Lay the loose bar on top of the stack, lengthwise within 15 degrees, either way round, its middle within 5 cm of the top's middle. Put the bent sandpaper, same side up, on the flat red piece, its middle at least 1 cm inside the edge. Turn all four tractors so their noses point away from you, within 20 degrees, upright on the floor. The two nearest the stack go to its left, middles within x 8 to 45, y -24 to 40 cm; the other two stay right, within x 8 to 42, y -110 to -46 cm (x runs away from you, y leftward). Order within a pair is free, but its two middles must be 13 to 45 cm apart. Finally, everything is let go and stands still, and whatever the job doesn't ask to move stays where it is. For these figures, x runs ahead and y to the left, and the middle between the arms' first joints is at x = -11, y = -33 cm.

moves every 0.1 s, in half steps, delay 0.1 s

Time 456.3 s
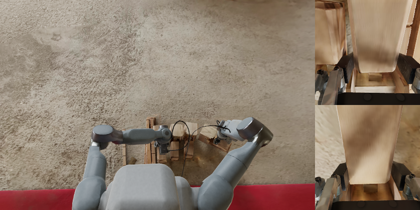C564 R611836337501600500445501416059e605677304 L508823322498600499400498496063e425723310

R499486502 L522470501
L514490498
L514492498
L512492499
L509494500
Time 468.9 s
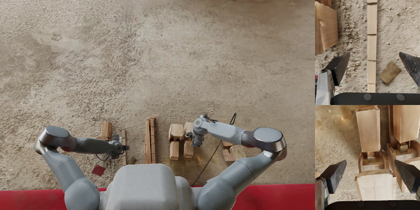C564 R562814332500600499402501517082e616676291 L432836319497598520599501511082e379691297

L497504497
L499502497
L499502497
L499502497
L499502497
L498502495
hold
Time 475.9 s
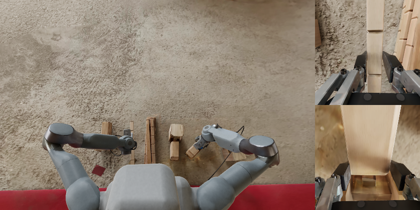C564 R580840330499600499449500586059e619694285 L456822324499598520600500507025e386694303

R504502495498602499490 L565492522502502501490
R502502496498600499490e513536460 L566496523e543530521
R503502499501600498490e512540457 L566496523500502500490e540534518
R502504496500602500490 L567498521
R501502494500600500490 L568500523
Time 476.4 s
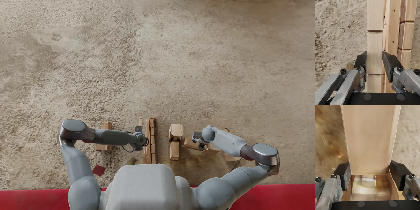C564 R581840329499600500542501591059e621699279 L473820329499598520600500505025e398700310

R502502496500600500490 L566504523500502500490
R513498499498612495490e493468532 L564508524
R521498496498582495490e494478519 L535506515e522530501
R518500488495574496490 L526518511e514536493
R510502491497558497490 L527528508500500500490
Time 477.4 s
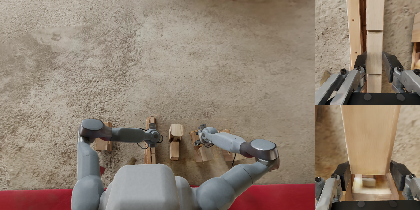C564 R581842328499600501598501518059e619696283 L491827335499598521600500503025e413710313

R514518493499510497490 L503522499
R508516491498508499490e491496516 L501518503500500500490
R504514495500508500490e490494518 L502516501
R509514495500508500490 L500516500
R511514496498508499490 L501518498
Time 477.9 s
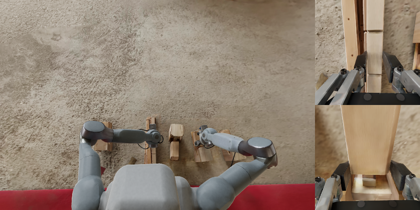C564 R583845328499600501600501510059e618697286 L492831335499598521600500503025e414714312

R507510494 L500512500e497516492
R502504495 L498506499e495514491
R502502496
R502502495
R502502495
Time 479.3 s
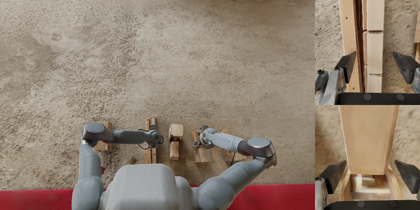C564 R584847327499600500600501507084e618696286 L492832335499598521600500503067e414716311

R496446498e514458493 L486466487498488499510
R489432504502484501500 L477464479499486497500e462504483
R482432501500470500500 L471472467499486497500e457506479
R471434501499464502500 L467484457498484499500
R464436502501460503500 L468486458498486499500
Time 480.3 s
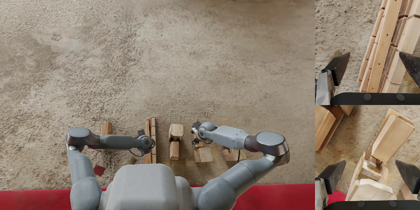C564 R571819328499600500583500556085e618677288 L475824322495598518596500529082e397715303

R438468501500460500500e454452554 L460500456498486499500
R439476499498460499500 L461502454498488499500
R436482500500460500500 L461504459498486499500
R435486500500460500500 L462506457498486499500
R434490497498460499500e428462560 L461508459498486499500
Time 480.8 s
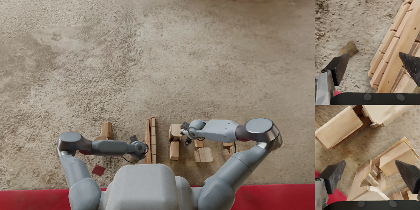C564 R555813329499600500558500582085e607668301 L464824312493598517591499542082e388715296

R441492500500460500500e419456560 L462512457497486501500
R455494502501460498500 L465514461499486502500
R468498499499460497500 L470518463498486499500
R467500501500460500500e427466536 L473520466498486499500
R475500502500462500500e422462533 L476520474500486500500
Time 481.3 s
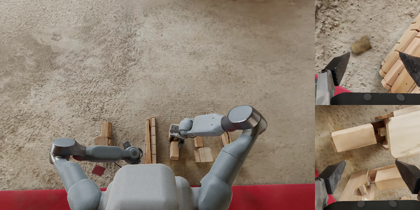C564 R539811329498600499520501598085e589660313 L454828303490598515583500556082e381717289

R486500502501460498500 L484520478500486500500e488524468
R490502502501460498500 L487520481498484499500e490528467
R488502501501462498500e442478518 L491520485498484499500
R490502502500462500500e443480514 L492518492500484500500
R495502502501460498500 L494518493500484500500
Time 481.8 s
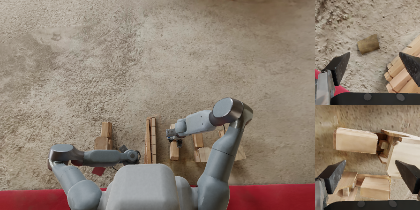C564 R535812330499600499487500599085e575654318 L451832300488598514576500565082e379721283

R498506504501462498500 L498514495500484500500e501530472
R493508501498462499500 L500512496500486500500e502534470
R497508501499462497500e491508505 L501512494500484500500
R499510502501462498500e501512503 L497512497499484502500
R496508498499448502500 L501510498499484502500
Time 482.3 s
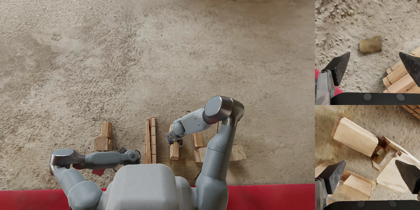C564 R533813331500600500449501586085e566653321 L450836299485598512565500576082e380727278

R499504497499432502500 L501510498500484500500e504528471
R506500501501416498500e481492503 L502510496500486500500e503532464
R508500501501404498500e493498501 L501512492500484500500
R501500498498414499500 L502510496500484500500
R501500498498426499500 L501508498500484500500
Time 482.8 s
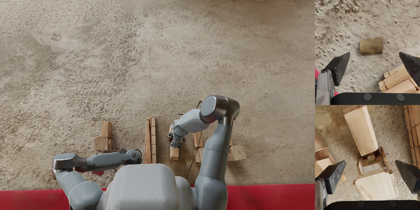C564 R532814330500600499405500531085e563652321 L450838298483598511554500584082e381732274

R503498503501460498500e512502499 L501506498500490500500
R505500502501492498500e529508498 L504504495
R497502497
R497500497
hold
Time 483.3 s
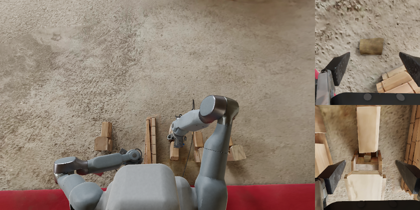C564 R532814330501600499400501507085e562653322 L450839298482598510549500587082e382735269

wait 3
R503526503 L501480498
R508552508 L502460496
R509568504e527574512 L504496495
R505572502e535582511 L504542495
R498574499 L499566493e519538462
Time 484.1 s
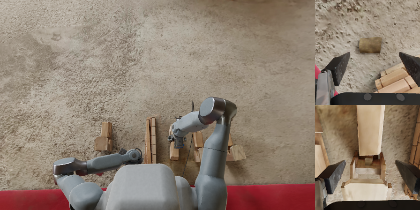C564 R533824331501600499400501506085e564662323 L451837298483598511550499587082e382736268

R497572501 L497566497e521542457
R501566503e512570503 L496562494
R501556503e519562497 L495550496
R499546502 L496540498
R498526504 L498524499e512522468
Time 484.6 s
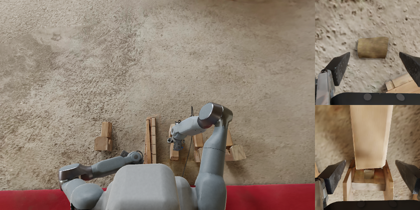C564 R533840331501600499400501507085e567679325 L451852298482598510550500587082e386744261

R500520504 L498518499e512522464
R500522504e515528496 L501522494
R500522500e518530493 L499520497
R500520500 L497516501
R499516502 L500514500e510514476
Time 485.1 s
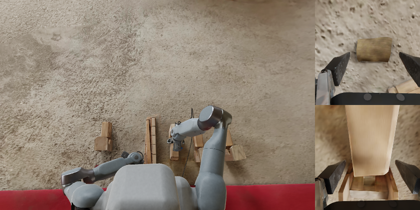C564 R533846331501600499400501507085e569686324 L451857298482598510549500587082e389748256

R501516503 L500514500e513518471
R499516502 L501516494
R499516502e511520494 L499514497
R499508502e513514495 L500508500
Le504504491
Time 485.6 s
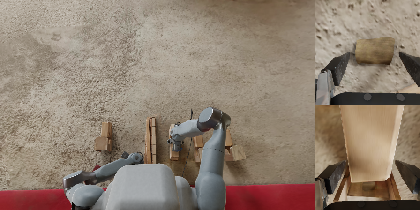C564 R533849331501600499400501507085e569689324 L451860297482598510549500587082e391750252

Le502504490
hold
hold
hold
hold
R500500500500500500460 L500500500500502500474
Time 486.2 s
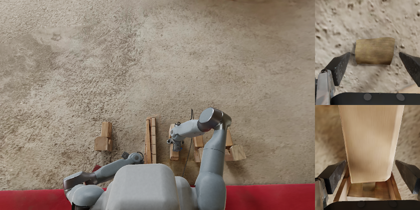C564 R533849332501600499400501507085e570690323 L451860297482598510549500587082e391751251

R500500500500500500460 L500500500500502500474
R500500500500500500460 L499498502500502500482
R502500501500500500460 L499498502500500500494
R502500501500500500460 L500498500500500500494e506508481
R502500501500500500460 L500498500500500500494e508510477
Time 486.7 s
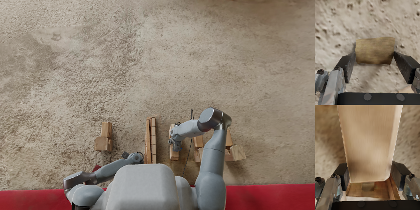C564 R533849332500600499400501507059e570689323 L450860298482598510550500586063e391751251

R502482501e519492495 L504492495498500499504
R502466501e527478494 L502480501
R493424501 L500458504
R485392504 L498442504
R486384507 L501438507e487494481
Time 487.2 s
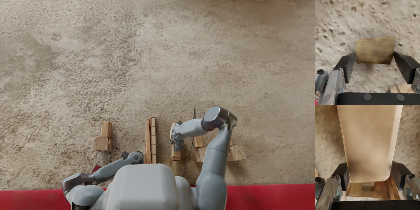C564 R535839331502600499400502507059e575683322 L451855297482598509550501587063e391750250

R489392506 L502440505e492498479
R490436502e531458483 L502466501
R490476502e519492491 L500488504
R492496499 L497498503
R492496499 L495498502
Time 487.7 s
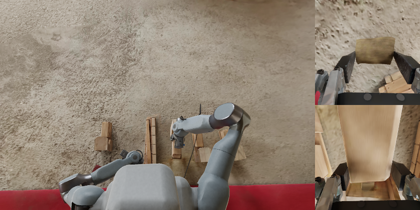C564 R534823331501600499400501507059e582670319 L451846297483598510550501586063e388749248

R493496501 L497498503
R493496501 L497498503
R495498502
R497498503
hold
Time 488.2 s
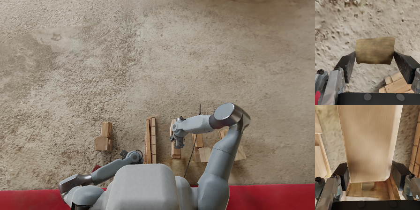C564 R533823331501600499400501507059e582670319 L451845298482598510550501586063e388749248

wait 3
R487478499500516500490 L488496497
R476454496500534500490 L476490494
R453452492501538503490 L466492492
R439462489501538503490 L466494492
R434472482499538502490 L465496491
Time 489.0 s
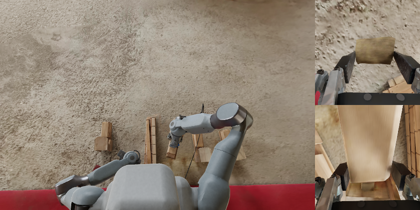C564 R526815331500600500406501535059e583669318 L445844296482598510550501586063e384746245

R430480480499536502490 L464496493
R430486480499536502490e490536509 L464498493e479484473
R429488482499538502490e490542509 L464498493e479484473
R426490480497538503490 L463498490
R426492480497538503490 L463498490
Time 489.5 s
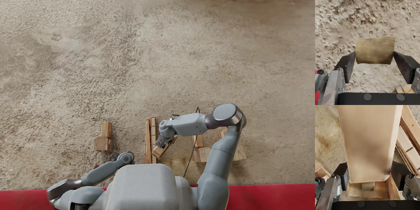C564 R511810327500600499422500563059e579674320 L437843294482598510551501586063e379742241

R428494484499538502490 L463498490
R428496484499538502490 L465500491
R427496481499538502490 L462500492
R427498483499538502490e358402529 L462500492
R449496502503538497490e365406519 L462498492
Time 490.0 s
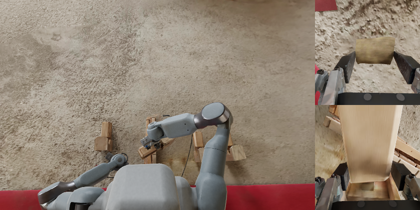C564 R490809320496600496452502588059e566677325 L427843292482598510551500586063e373735237

R462496512506542496490e397438505 L465498491
R484498511503548497490 L465500491
R500502504499558497490 L463500490
R507504505499572497490e489492500 L462500492
R502500505501580498490e508508501 L462500492
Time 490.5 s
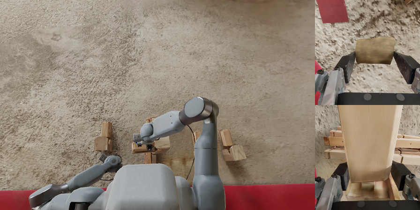C564 R486809321497600498505502600059e549666326 L418843290482598510551500586063e368729234

R502500505501572498490 L462500492e485478478
R499502497497562501490 L461502489e487478479
R470502489497550501490 L463502490
R444500488499542502490 L460504491
R424498484498538504490 L460504491
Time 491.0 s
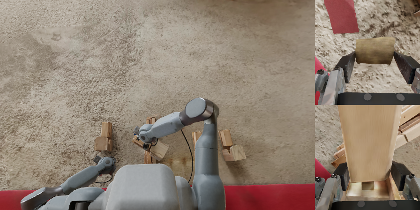C564 R484808320498600499554502584059e550670327 L410843288483598510551500586063e364724231

R428500486499538502490 L458506490
R429506486499538502490e488580503 L460506491
R428508486499538502490e499602502 L458508490
R431524478497542503490 L461510489
R431534478497540503490 L461510489
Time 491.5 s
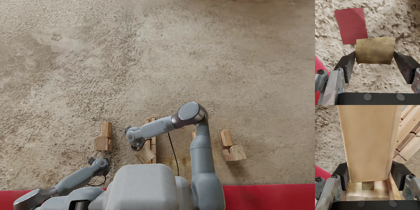C564 R466809317497600501580502559059e544685327 L401845286483598510551500586063e361718229

R449548486497538501490e488610482 L460512491
R461560489497540503490e503626473 L460514491
R473568486495542502490 L462518492
R482570486495542502490 L463520490
R491572492497538501490e510600458 L465524491
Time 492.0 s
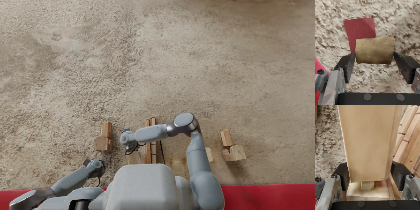C564 R456823315496600501596504527059e540709322 L393848284483598510551500586063e360715228

R496572494497534501490e515606450 L466526492
R499568488495522502490 L476528494
R498558490497508501490 L483526495e507516488
R498546495e499550467 L487522494e507514488
R499526493e505544469 L490512498
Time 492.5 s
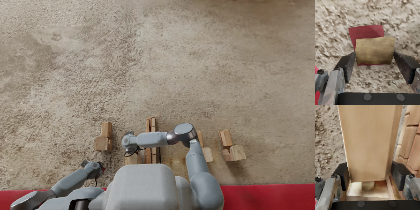C564 R455839315496600501600504508059e541726314 L388855282482598510551500586063e361716227

R497522488 L494510499
R493522495 L496512500
R497522497 L496512500
R499520493e500524480 L496510500
R498518495e501528478 L497508501
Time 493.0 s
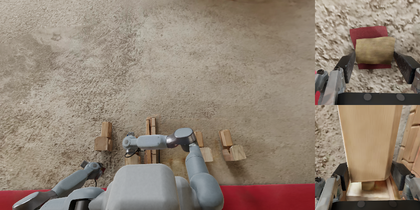C564 R456845315496600501600504508059e541733309 L387857282482598510550501586063e362718226

R497516492 L497508501
R498514495 L497508501
R495514496 L497508501
R494510493 L497506501
R496504494e500514489 L497502501
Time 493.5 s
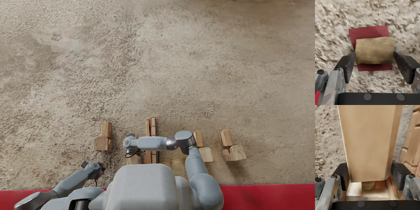C564 R456848314496600501600504507059e541736307 L387859282482598510550501586063e363719226

R498502495e502512490
R497500492
R498500495
R498500495
R498500495
R497500497
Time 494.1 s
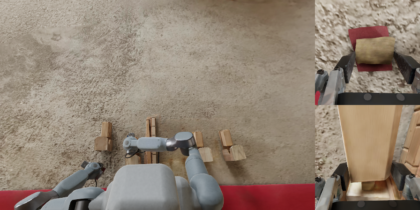C564 R455848314496600501600504507059e541737305 L387859282482598510550500586063e363720226

hold
hold
hold
R498500499500500500540 L500500500500500500527
R500500500500500500540 L500500500500500500527
R502500501500500500538 L500500500500500500520
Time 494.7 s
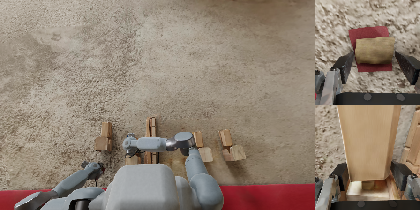C564 R454848313495600500600505507082e541737305 L387859282482598510550500586084e362719226

R506502501500500500520 L500500500500500500506
R505474502500500500506 L500472500
R504446502e518498504 L500444500
R495418502e520492509 L503420503
R493408497 L508410501
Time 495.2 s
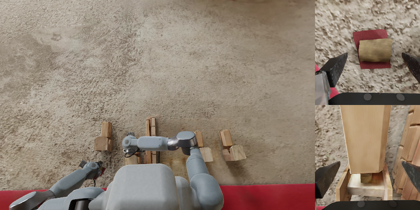C564 R456841314496600501600504507101e543736307 L385852282482598510550501587089e360713227

R495402498 L508404501
R496402500 L510404502
R496408500 L510410502
R497414501e504448537 L508414501
R497450501e501460527 L506450501
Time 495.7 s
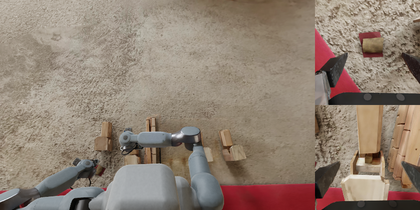C564 R455815313495600499600505507101e547730312 L385826282482598509550501587089e353693230

R501484507 L508484501
R503502497 L506500496
L503500497
L503500497
L503500499
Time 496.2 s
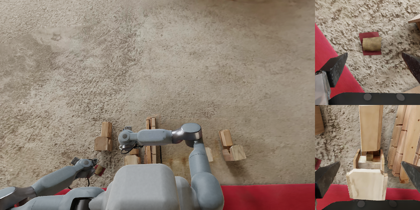C564 R455813314495600501600505508101e547726314 L386824282482598510551501586089e353687232

hold
hold
hold
hold
hold
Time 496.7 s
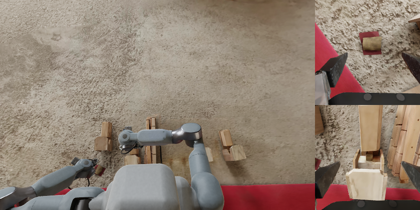C564 R455813314495600501600505507101e547726314 L386824282482598510551501586089e353687232

hold
hold
hold
hold
hold
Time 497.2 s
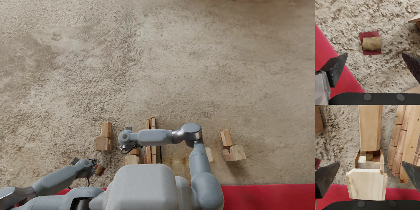C564 R455813313495600501600505507101e547726314 L386824282482598510550501586089e353687232

done
